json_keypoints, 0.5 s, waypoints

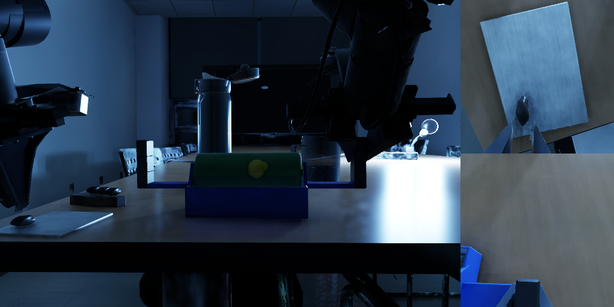R 432 -140 75, 75 -7 -66, -8 -100 2, 14. L 322 225 37, 27 -11 -96, -37 -93 1, 15. Camera -48 -3 92, 100 4 -4, 4 -100 0
{"right": {"points": [342.7, -131.4, 154.3, 433.8, -123.2, 74.7, 430.9, -157.1, 75.3]}, "left": {"points": [290.0, 238.2, 152.0, 315.5, 208.2, 37.3, 328.5, 241.1, 37.0]}}

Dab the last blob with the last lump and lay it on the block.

{"right": {"points": [342.4, -131.3, 154.5, 432.9, -130.0, 75.1, 431.2, -150.0, 75.4]}, "left": {"points": [293.5, 237.0, 144.2, 317.9, 203.9, 29.2, 333.8, 245.7, 29.3]}}
